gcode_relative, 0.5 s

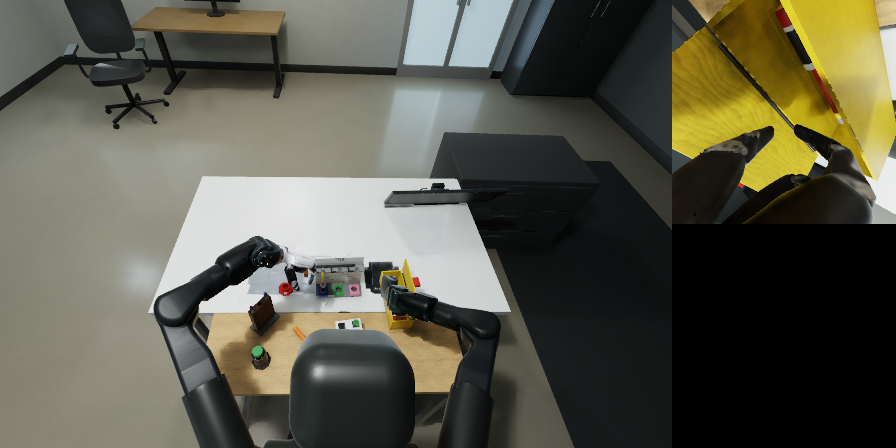R 547 -215 95, 40 -71 -58, 44 71 -55, 18, tips 5 101 175, 6 139 191, -8 97 125, -27 96 127, -46 98 126. L 453 127 290, -53 -24 -81, 66 -72 -21, 36, tips 37 94 158, 40 153 167, 38 104 106, 57 107 99, 74 111 95. Camera -47 37 1144, 66 0 -75, 3 -100 3

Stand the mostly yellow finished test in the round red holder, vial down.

T1 G91 G1 X1.0 Y42.4 Z30.4 A6.0 B-7.5 C8.8 S35.0
T1 M100 (thumb) -0.2 -3.8 1.7
T1 M100 (index) -0.5 6.2 1.5
T2 G91 G1 X0.0 Y0.0 Z0.0 A0.0 B0.0 C0.0 S34.8
